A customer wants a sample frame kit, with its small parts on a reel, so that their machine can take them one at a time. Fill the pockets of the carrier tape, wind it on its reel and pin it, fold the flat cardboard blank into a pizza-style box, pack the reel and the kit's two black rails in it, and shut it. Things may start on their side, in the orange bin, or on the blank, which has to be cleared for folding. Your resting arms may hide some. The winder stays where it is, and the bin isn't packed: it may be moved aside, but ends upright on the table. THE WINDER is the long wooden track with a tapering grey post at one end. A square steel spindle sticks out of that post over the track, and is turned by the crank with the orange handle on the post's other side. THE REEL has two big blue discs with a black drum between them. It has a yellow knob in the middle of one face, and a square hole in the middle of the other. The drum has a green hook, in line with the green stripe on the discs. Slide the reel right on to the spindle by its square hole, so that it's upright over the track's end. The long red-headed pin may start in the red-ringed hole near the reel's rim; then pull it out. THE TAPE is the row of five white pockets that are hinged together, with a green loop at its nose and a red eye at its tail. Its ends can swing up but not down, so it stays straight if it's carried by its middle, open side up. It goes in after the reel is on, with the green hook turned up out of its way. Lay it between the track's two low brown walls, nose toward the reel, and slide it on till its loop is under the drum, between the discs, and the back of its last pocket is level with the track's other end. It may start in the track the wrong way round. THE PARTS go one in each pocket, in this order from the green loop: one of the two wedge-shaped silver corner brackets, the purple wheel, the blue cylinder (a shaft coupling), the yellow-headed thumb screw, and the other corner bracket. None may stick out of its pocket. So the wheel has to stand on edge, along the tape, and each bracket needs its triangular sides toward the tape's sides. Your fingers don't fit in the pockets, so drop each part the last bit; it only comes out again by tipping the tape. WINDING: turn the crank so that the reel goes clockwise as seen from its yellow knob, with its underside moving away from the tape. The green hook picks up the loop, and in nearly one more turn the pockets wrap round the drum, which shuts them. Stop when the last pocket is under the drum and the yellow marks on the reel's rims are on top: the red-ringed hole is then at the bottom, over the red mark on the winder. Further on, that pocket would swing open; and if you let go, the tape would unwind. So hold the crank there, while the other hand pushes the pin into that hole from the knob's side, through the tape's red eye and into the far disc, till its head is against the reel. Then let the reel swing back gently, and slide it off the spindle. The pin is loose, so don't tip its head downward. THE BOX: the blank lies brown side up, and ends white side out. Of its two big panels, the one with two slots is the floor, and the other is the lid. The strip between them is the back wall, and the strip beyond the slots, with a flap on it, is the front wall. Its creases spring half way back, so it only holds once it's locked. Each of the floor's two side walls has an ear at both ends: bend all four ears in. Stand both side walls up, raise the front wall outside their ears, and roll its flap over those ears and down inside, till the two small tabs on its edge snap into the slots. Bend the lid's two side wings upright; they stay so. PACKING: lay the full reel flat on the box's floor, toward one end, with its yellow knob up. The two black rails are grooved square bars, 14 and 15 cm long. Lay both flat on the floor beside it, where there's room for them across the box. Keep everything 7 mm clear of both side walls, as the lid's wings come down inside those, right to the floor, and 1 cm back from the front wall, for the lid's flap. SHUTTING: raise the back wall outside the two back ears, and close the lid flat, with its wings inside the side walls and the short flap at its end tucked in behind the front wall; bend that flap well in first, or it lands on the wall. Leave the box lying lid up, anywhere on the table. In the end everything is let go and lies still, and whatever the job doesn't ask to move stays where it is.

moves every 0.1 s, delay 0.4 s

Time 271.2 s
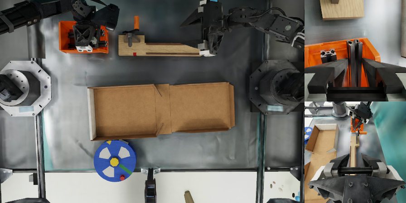C592 R525675296422562499499500600044 L453703296513592464509535593022

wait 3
L500494500
L500488501
L501482503
L503476506
L504472508502499498490
L504470508502499498490
L504465508502499498490
L504460508502498498490
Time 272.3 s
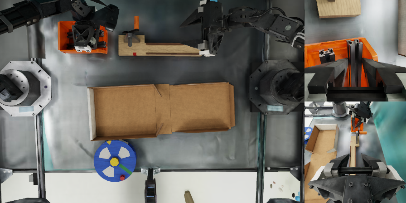C592 R525675296422562499499500600044 L452700295511592463510536593022

L503458507502499498490
L502457507502499498490
L502469506502499498490
L502481505502498498490
